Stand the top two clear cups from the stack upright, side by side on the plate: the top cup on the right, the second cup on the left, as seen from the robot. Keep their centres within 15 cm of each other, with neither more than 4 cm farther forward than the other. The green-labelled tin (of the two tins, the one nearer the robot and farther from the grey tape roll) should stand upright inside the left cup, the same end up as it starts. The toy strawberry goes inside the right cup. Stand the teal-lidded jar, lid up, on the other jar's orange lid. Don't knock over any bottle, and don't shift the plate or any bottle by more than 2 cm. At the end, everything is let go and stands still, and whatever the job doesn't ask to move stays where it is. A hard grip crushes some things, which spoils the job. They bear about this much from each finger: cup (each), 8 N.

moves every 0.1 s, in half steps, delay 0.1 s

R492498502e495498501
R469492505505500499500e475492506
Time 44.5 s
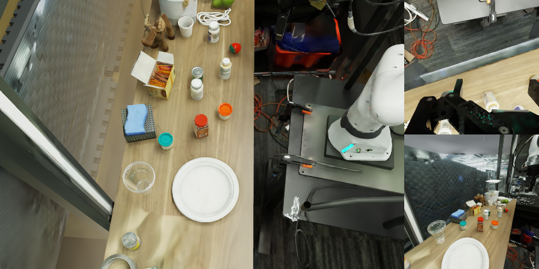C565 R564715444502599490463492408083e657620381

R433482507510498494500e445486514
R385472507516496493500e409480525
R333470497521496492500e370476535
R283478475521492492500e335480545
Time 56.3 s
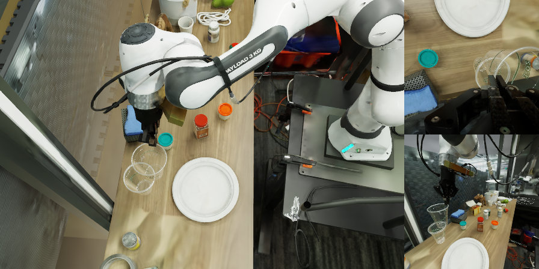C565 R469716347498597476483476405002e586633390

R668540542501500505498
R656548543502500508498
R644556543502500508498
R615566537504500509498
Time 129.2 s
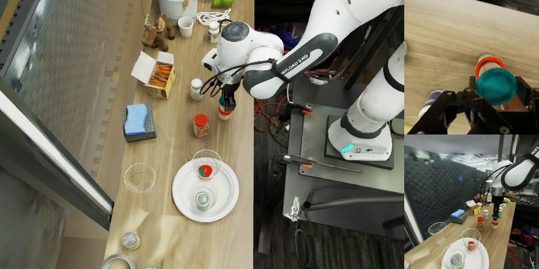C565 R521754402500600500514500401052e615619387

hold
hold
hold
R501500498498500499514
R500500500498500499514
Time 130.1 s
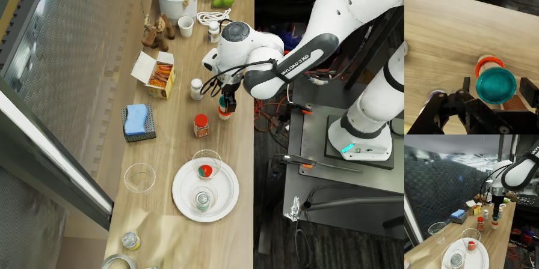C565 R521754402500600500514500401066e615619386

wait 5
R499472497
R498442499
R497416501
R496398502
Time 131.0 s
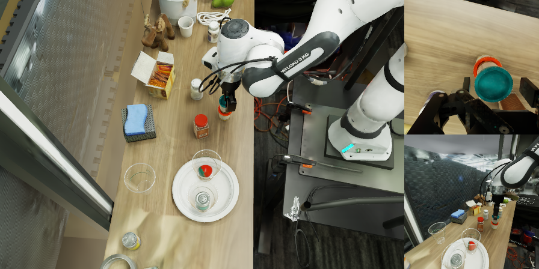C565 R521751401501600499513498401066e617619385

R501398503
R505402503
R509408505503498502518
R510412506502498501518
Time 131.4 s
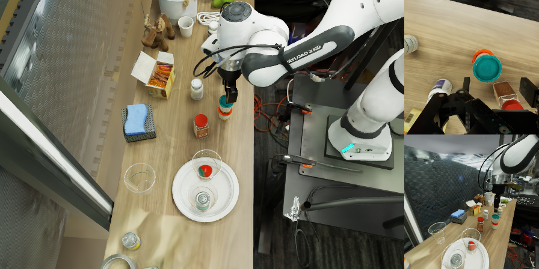C565 R521737401500600499513499401067e625618378

R510422506502498501515
R510432506502500501507
R508452507
R506468506
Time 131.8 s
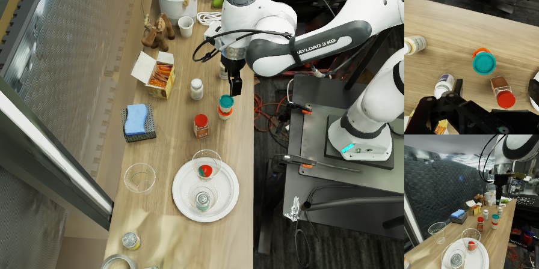C565 R522725401500600500513500401083e632617374

R503484506
R499494506
R499500506
R497500505
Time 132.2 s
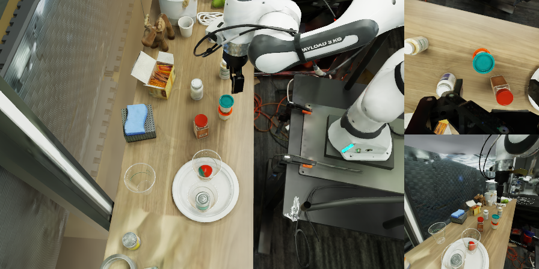C565 R523722401500600500513500401083e634618372

R497500505
R497500505
R497500505
R497502505
R498502503
R498502503
R498502503
R498502503
R498502503
hold
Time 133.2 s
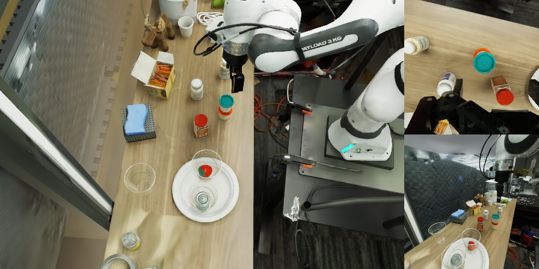C565 R523722401499600500513500401083e634618372

hold
hold
hold
hold
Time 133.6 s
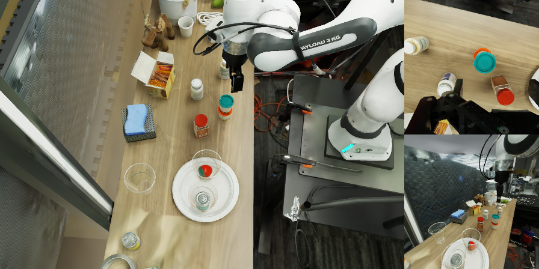C565 R523722402500600500513500401083e633618372

hold
hold
hold
hold
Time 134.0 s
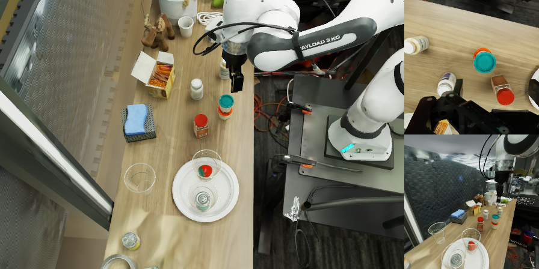C565 R523722402500600500513500401083e633618372

hold
hold
hold
hold
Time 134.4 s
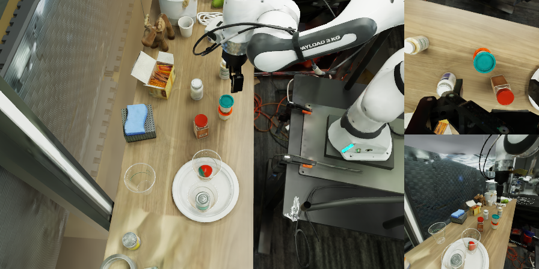C565 R523722402500600500514500401083e633618372

hold
hold
hold
hold
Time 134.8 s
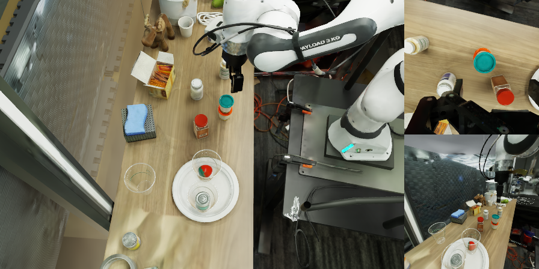C565 R523722402500600500514500401083e633618372

done
